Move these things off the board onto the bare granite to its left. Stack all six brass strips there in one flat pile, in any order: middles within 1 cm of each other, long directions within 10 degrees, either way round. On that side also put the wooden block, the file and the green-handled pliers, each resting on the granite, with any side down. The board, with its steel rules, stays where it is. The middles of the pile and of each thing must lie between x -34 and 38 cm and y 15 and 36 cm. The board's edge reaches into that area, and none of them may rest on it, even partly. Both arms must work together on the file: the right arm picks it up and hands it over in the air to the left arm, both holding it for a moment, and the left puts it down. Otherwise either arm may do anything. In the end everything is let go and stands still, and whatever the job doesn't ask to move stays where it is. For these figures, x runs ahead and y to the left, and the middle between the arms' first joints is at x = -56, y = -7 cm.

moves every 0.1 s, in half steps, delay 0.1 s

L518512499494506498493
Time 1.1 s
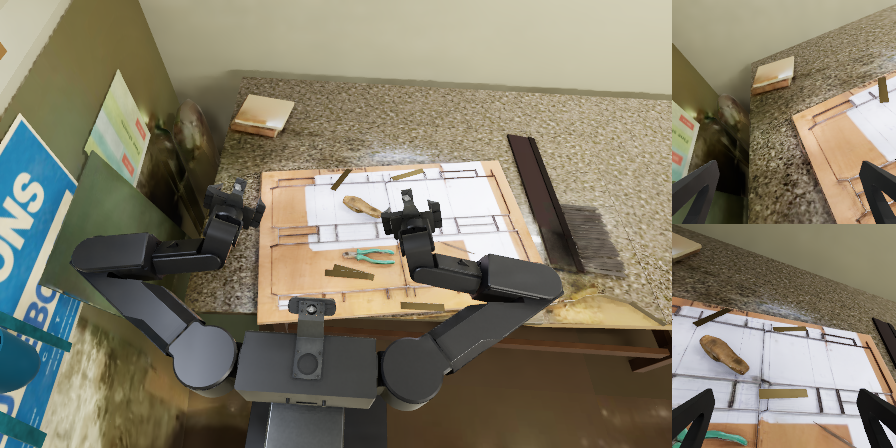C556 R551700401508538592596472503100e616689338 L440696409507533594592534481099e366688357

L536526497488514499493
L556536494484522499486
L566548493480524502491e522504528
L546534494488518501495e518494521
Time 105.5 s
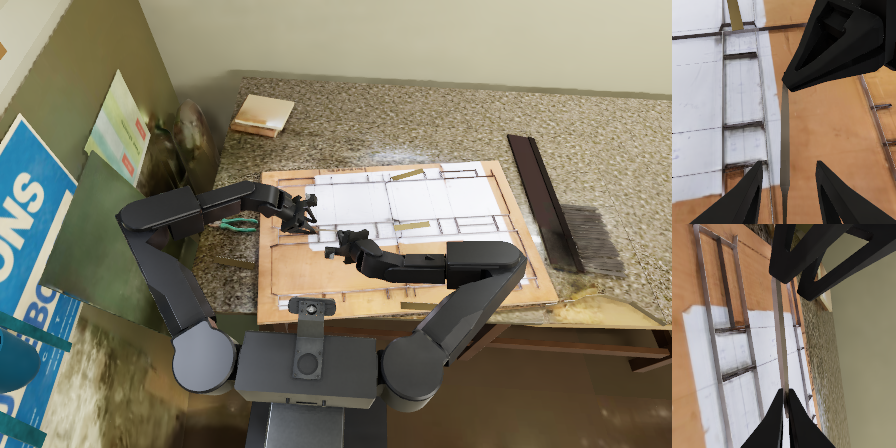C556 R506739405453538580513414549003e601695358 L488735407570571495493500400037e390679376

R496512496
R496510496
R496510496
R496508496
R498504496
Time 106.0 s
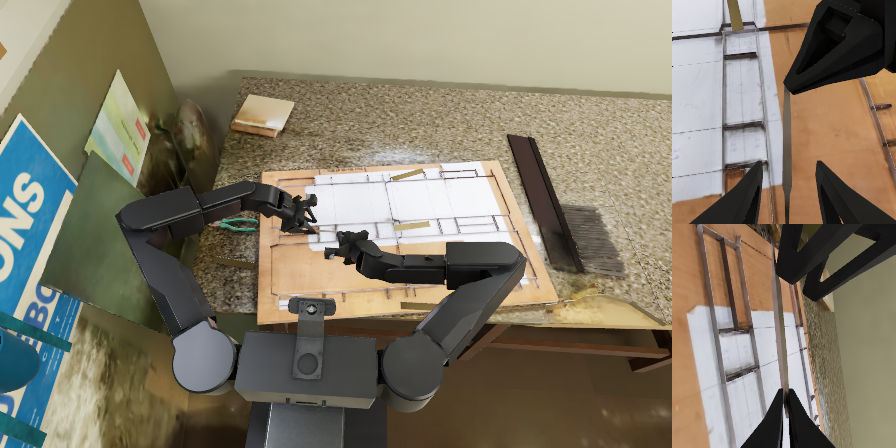C556 R506740405453539579513414550003e601695358 L488735407570571495493500400037e390679376

hold
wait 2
L510510499
L520518498
L524526496
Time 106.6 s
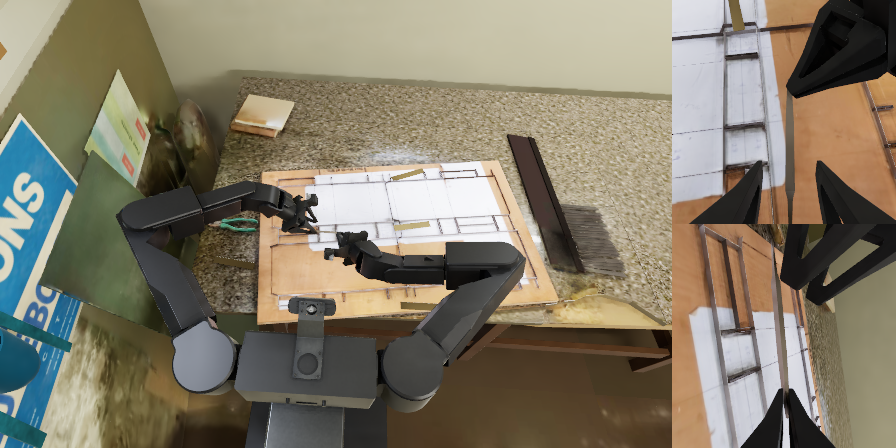C556 R506740405453539579513414550003e601696358 L490735407570571496493501400037e391679377

L518526497
L512528497
L508530497
L506524498
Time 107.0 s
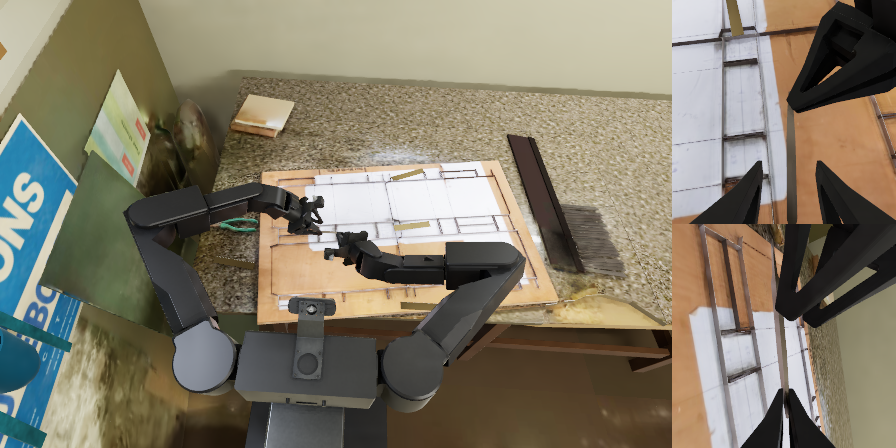C556 R506740405453539579513414550003e601696358 L494737407570571496493501400037e394680379

L504524498
L506524500
L508526497
L506524498
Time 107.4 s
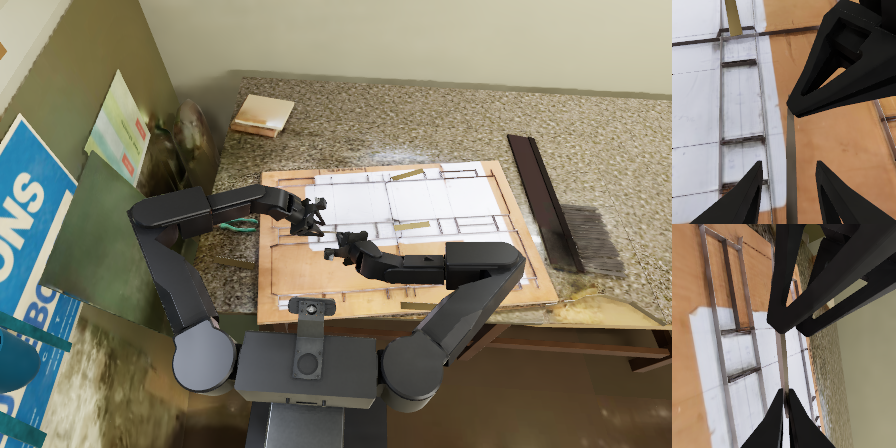C556 R506740405453539579513414550003e601696358 L495739406570571496493501400037e395681380

L500520500
L496518502
L496516502498500500495
L496516502498500500495
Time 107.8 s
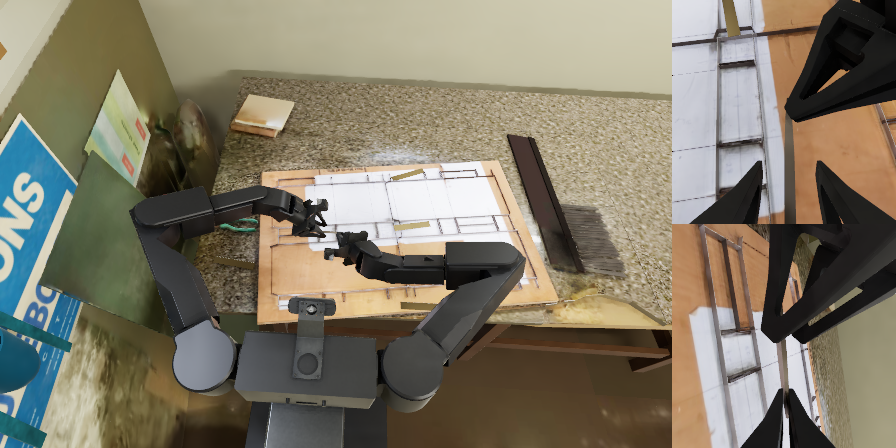C556 R506740405453539579513414550003e601696358 L496739406571571495492501400034e395682380

L496516502498498500490
L496516502498498502490
L496512502498500500490
L498506502498500500490
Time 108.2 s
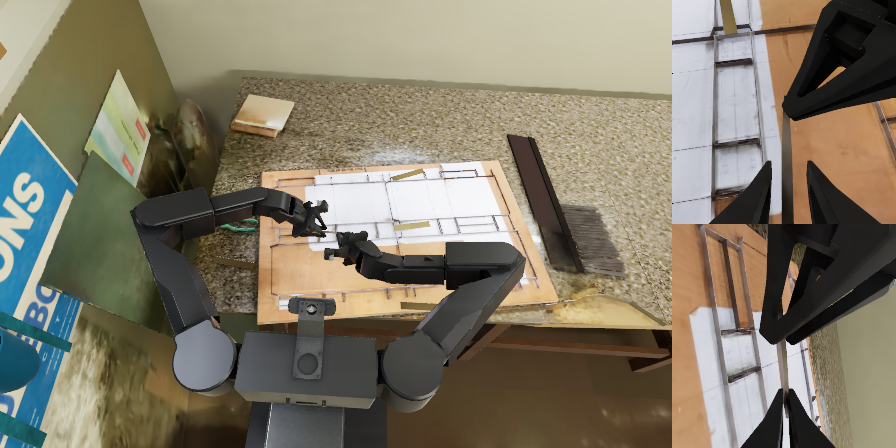C556 R506740405453539579513414550003e601696358 L496741405571571494492501400021e395682380

L496504506500498502490
L498502506500498500492
L500500502500500500494
L498500502500500500495
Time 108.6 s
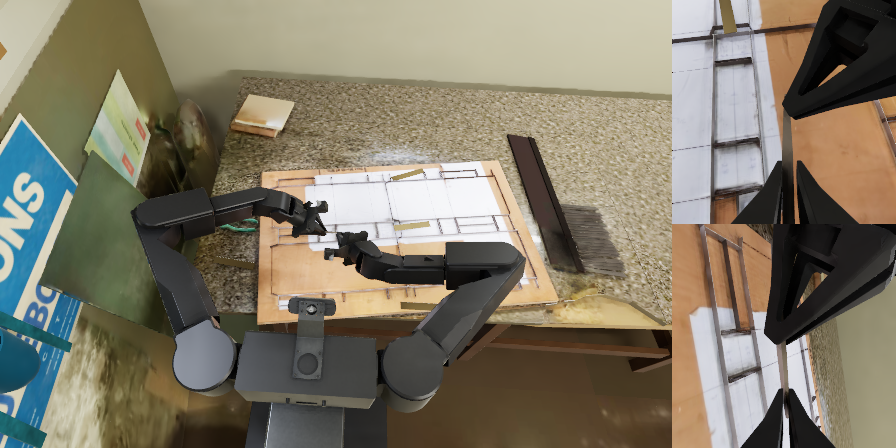C556 R506740404452539579513414550003e601696358 L496741406571571495492500400007e396682380

L500500502500500500495
L500500502500498500495
L500500502500498500495
L500500500500500500505
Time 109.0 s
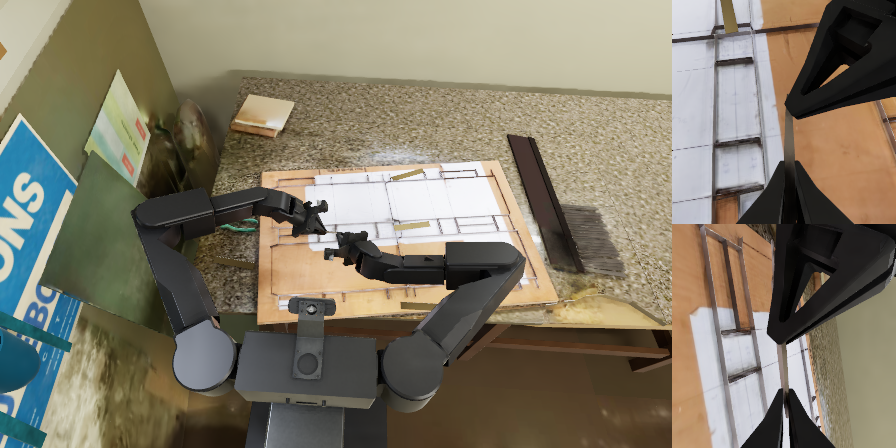C556 R506740404453539579513414550003e601696358 L496741406571571495492500400006e396682380

hold
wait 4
R500500502500500500534
R500500502500500500534
R500500502500500500524
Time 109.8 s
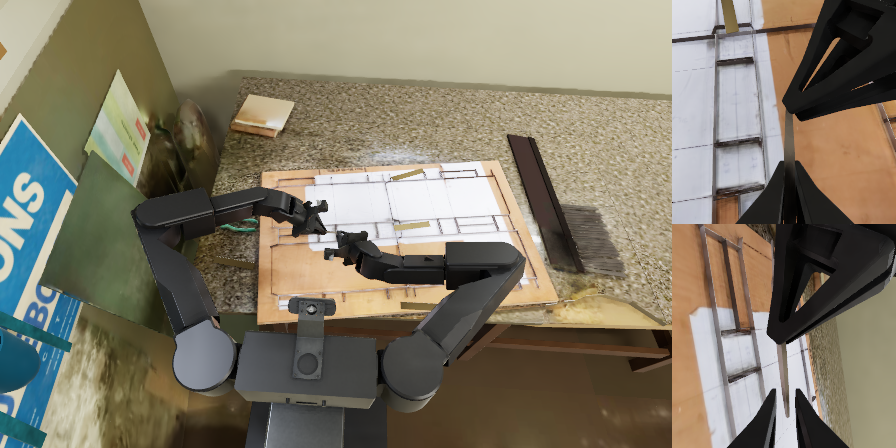C556 R506740404453539579513414550031e601696358 L496741406571571495492500400007e396682380

R500500500500500500505
hold
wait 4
R515496481498500500500 L474506502
R531490461494500500500 L450514504
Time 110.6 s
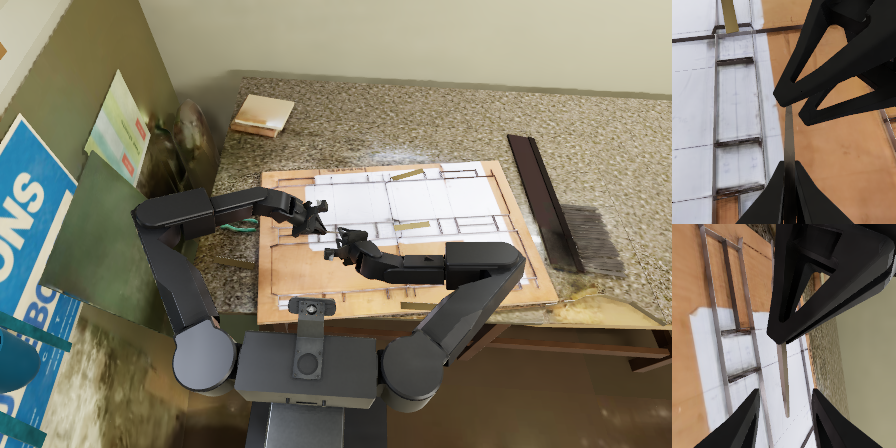C556 R506740404452539579513414550036e603695356 L496741405570571494491501400007e394683380

R550494450486500503500 L425518514
R557500453482500503500 L413522517
R553500464484502501500 L423518516
R553508464482500501500 L423516514
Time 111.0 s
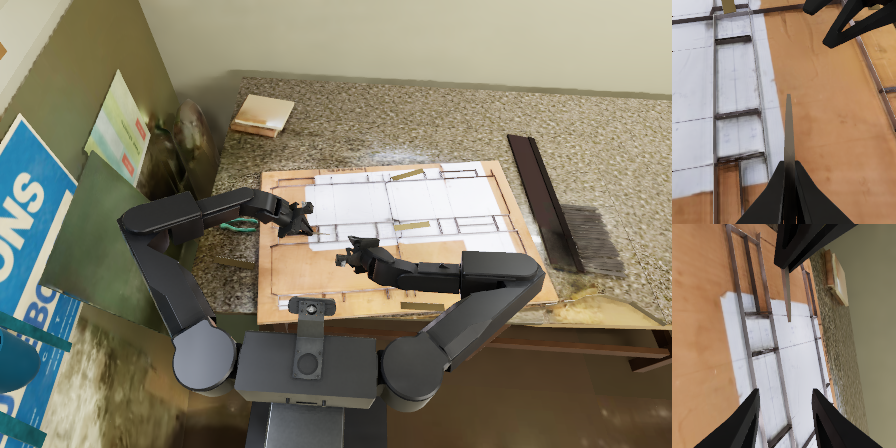C556 R516741394451549572514422561036e612692344 L481744407571571494490501400007e386684375

R557510461478498504500 L421514512500496502500
R567514463476502502500 L413514517500494504500
R545502480488504501500 L441510515
R538504479488502501500 L443508514
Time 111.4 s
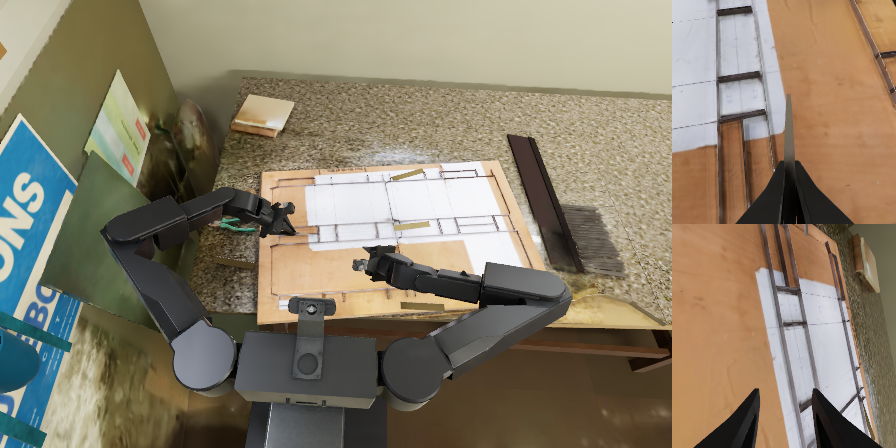C556 R526744389451557566515431571036e618690332 L469746409570572495492501400007e380685370

R544512467480498502500 L433508509
R568512467478502502500 L413508515
R549504484488504501500 L433508517498492500500
R549504490488506499500 L441504515
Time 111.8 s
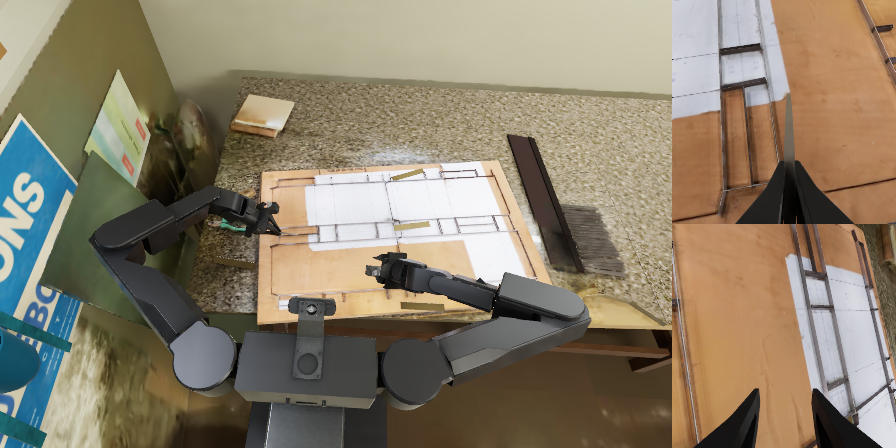C556 R534747381449565556514441580036e623688321 L457747410569572495492501400007e375686366

R552508478480502500500 L435504509
R570508476480504500500 L415504515502494502500
R552502494488506499500 L435500517502492502500
R550500492486506499500 L441504513
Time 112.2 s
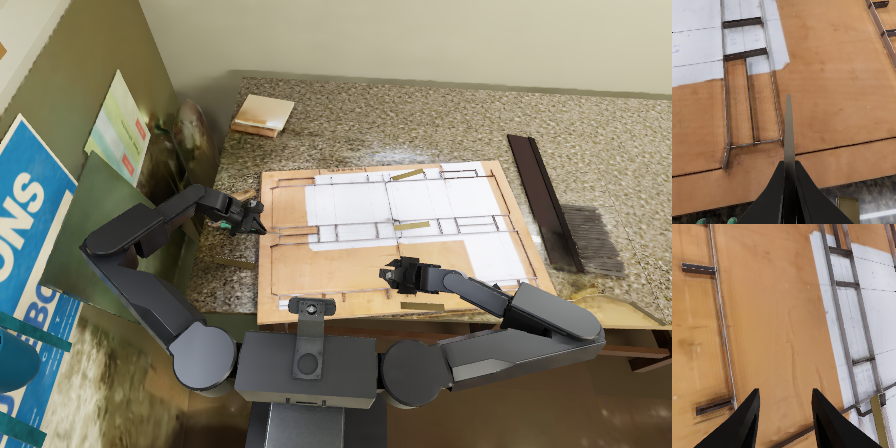C556 R543749376449572546512453587036e625687311 L446748411569572495492500400007e371687362

R554500478480500500500 L439510509
R571498478480504500500 L421516514
R552496494490508501500 L437510515500492500500
R548498492488506501500 L447520514500492500500
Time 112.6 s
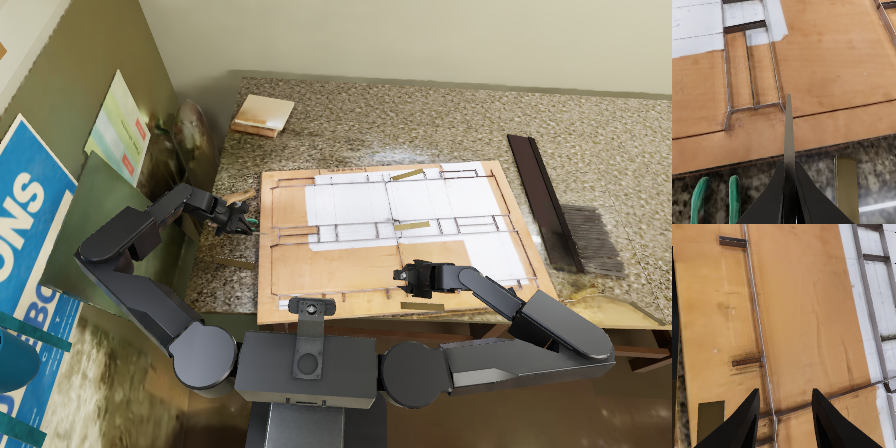C556 R552750370449578535511465593036e627687302 L435751413568573494491500400007e368689360

R552504474480500500500 L450534508
R571502478480504498500 L439550509
R550500494488506499500 L454530508500494500500
R546510494488506499500 L465524509500492500500
